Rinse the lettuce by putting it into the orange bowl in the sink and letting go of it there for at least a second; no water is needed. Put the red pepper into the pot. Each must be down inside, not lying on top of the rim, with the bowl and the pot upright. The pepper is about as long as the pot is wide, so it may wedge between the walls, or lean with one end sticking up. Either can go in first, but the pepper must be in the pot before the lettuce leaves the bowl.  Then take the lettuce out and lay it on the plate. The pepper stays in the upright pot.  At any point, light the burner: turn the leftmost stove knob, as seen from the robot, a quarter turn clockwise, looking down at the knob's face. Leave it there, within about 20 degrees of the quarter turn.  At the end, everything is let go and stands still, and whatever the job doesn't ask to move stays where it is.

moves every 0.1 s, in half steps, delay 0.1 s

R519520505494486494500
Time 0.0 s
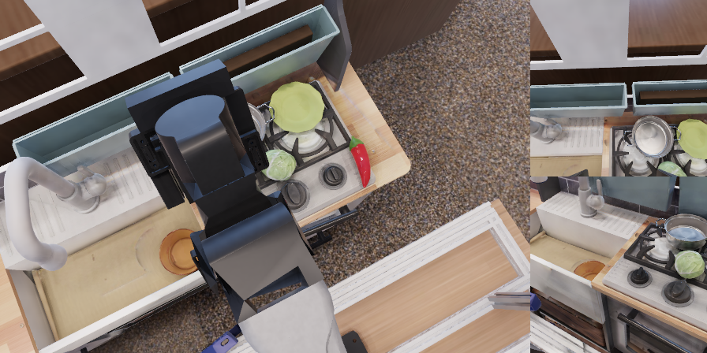C575 R483633292464565567589502546074

R540538511489472486500
R567572517479448473500
R578598520470428467500
R580608523469412465500
R580604526473402467500
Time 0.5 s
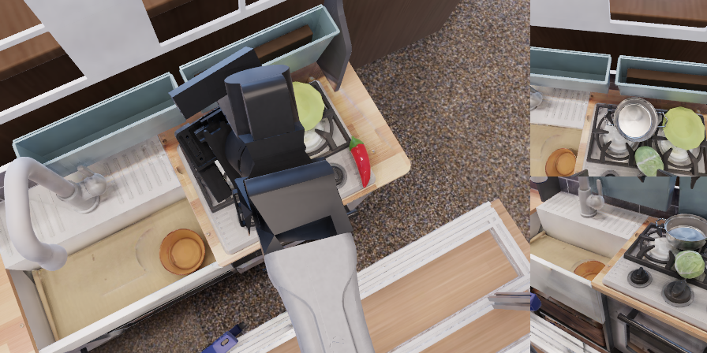C575 R500646296463582544576499565074

R572588529479402473500
R569580532485408476500
R552560531491426482500
R541546524494442487500
R521526515499462494500
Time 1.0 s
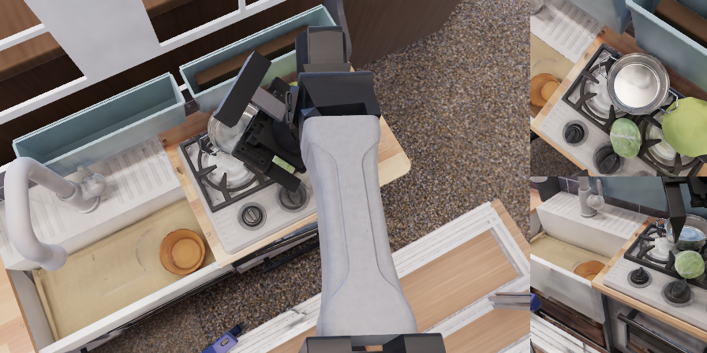C575 R513660300463592513541503591074

R511516507500478496500
R506512501499488498500
R503512498497494499500
R502512496494496499500
R502512496494498499500
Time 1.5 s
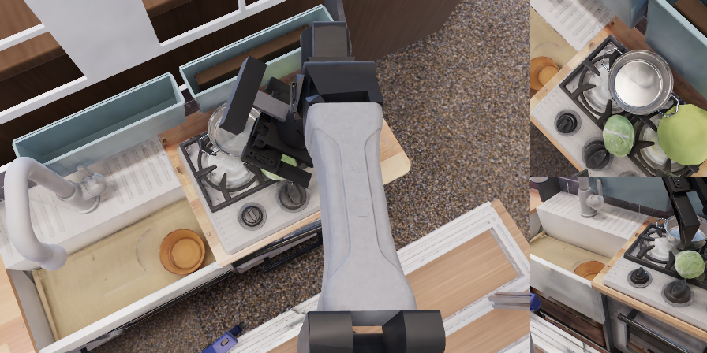C575 R514662302464593510529500596074

R502512496
R502508496
R502504496
R502502496
hold
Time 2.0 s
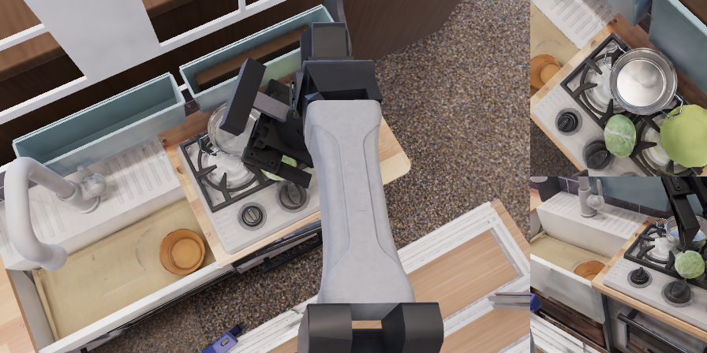C575 R514663302464593508528502596074

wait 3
R487524501
R471544506
R464566503496502500495
R458580488489502502495
R471578483489502502500
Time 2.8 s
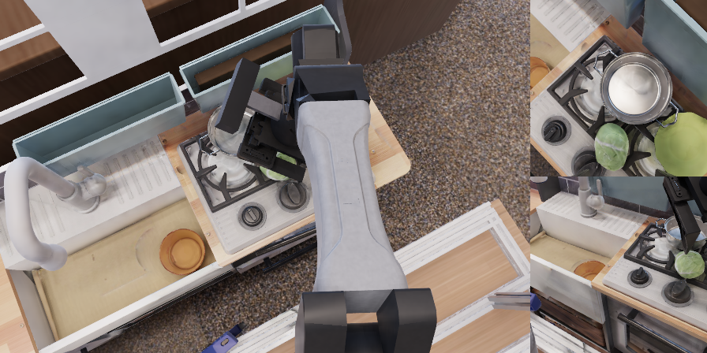C575 R512668305464593511528499596069

R481570481491502501500
R488554481493502500500
R490544483493502500500
R490530483
R491520485
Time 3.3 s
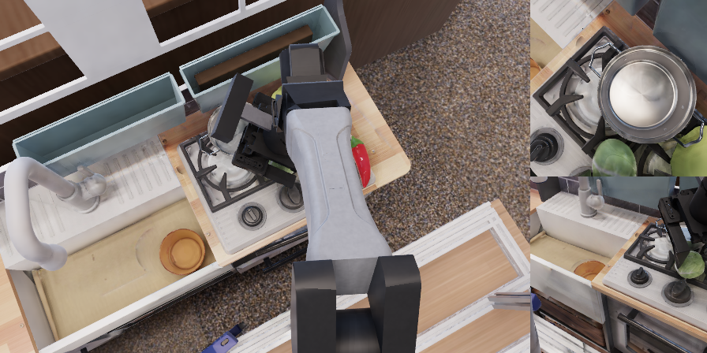C575 R510678305464593510529501596068

R491516485
R489514486
R489514486
R489514486
R493512488
R497506495
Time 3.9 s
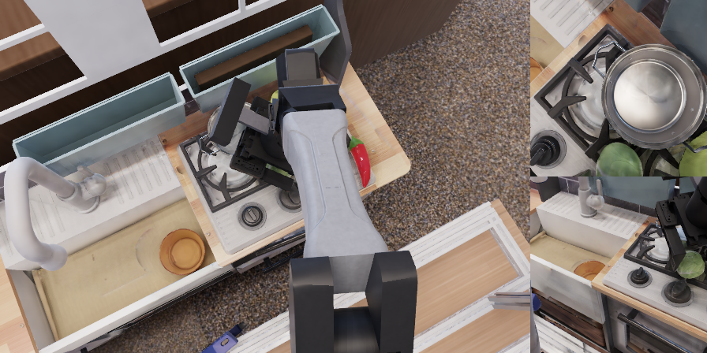C575 R509680303464593508529503596068

hold
hold
hold
R500500500500498500460
R500500500500498500460
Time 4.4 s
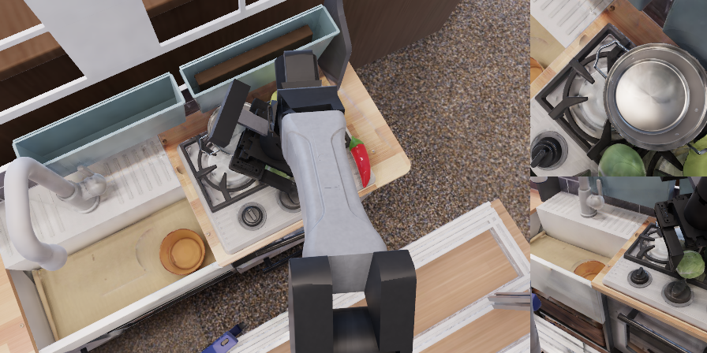C575 R509680303464593508529503596055

R500500500500498500460
R500500500500498500460
R500500500500498500460
R500500500500500500460
R500474496503500501490
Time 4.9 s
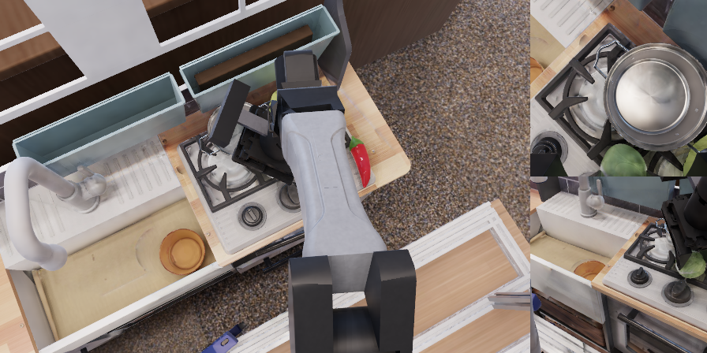C575 R509680303464593508529504596041

R499450491
R492440460502520499490
R484428447509540495490
R446440432509554495490
R417462429506562494490
R395482421500570496490
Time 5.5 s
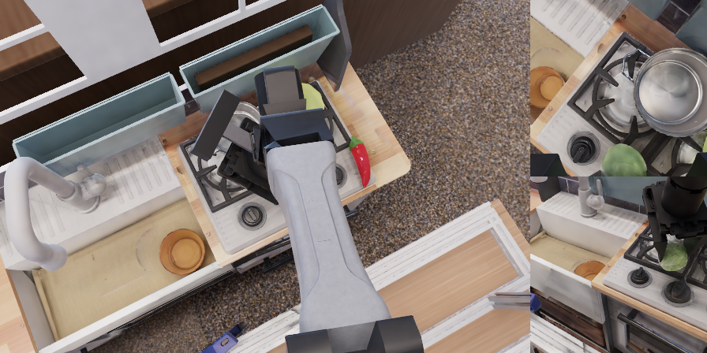C575 R503673293468594512541502591041

R397488413497578495490
R401490415499586494490
R400492421503592493490
R410522433506598494490
R417550445507602496490
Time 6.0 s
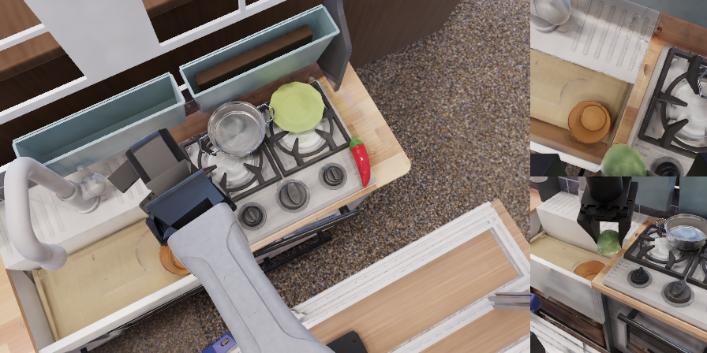C575 R476674272481596521573499568041

R446576465504594495490
R466586479501584494490
R484566493504564495490
R488544500506548499490
R493520504506532501490
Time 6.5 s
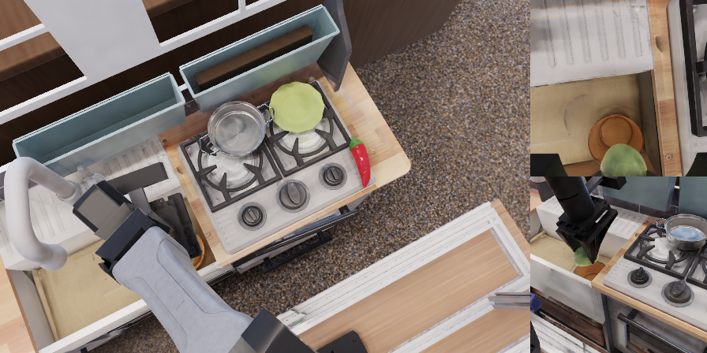C575 R467689266498597526595494531041

R496506505504520502490
R498498504504512502490
R498498504504508502490
R498498504
R498498504
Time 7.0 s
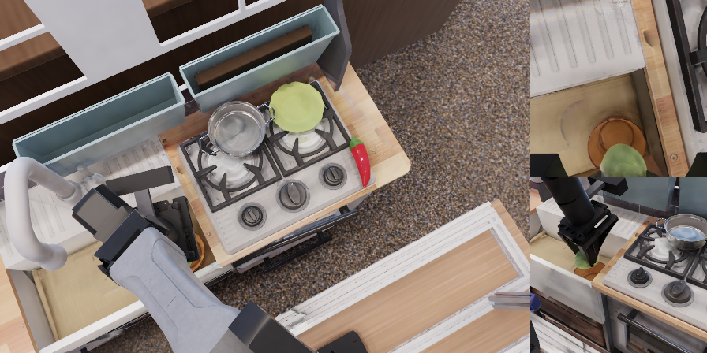C575 R467690266500596528597494524041

hold
hold
hold
hold
R497518502
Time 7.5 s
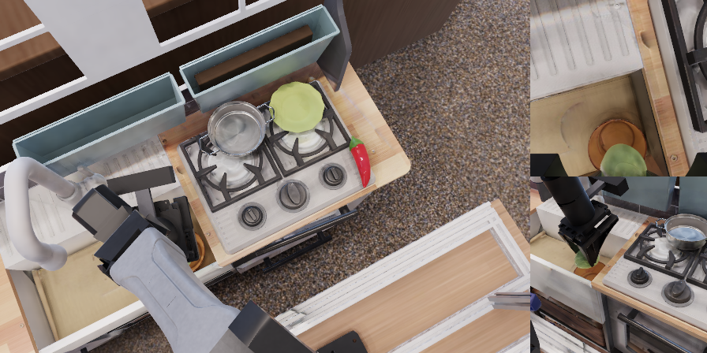C575 R467690266500596528597494522041

R494540506
R499556503
R508564498494498494490
R511560495494498494490
R510556496
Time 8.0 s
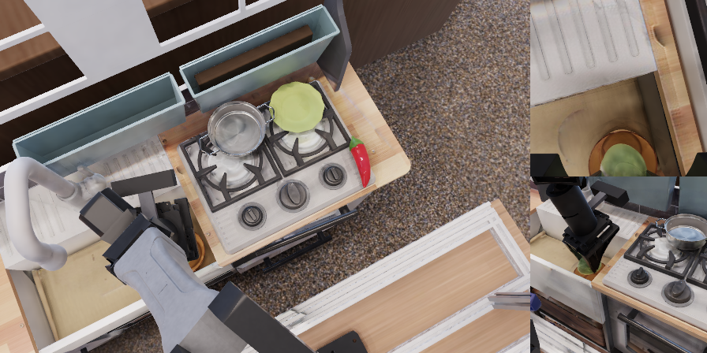C575 R465699267498595530597495522041

R510544496
R510534496
R506520499
R504510500
R504506500
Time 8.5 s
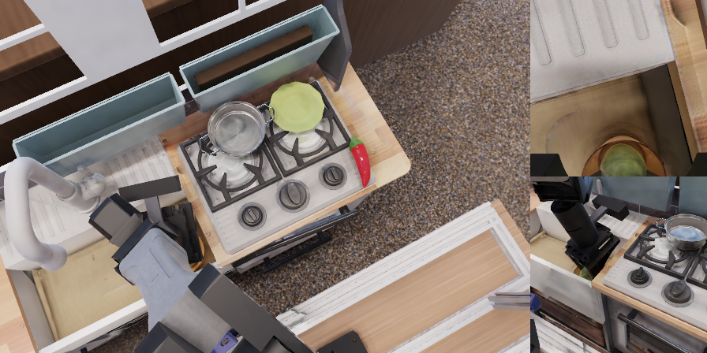C575 R466705267499596529597494522041

R504506500
R504506500
R504506500
R504506500
hold
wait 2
